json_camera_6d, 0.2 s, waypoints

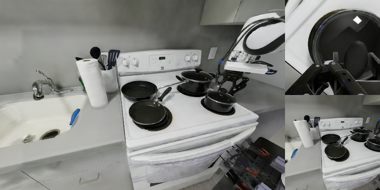R 475 -25 577, 2 84 54, -85 -27 45, 51. Camera 404, -2 -85 -53
{"arm": {"position": [0.475, -0.025, 0.577], "rotation": [-0.528, 0.462, -0.713, -0.849, -0.271, 0.454], "gripper": 0.051}}

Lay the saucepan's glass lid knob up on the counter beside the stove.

{"arm": {"position": [0.472, -0.025, 0.578], "rotation": [-0.525, 0.457, -0.718, -0.851, -0.271, 0.450], "gripper": 0.051}}
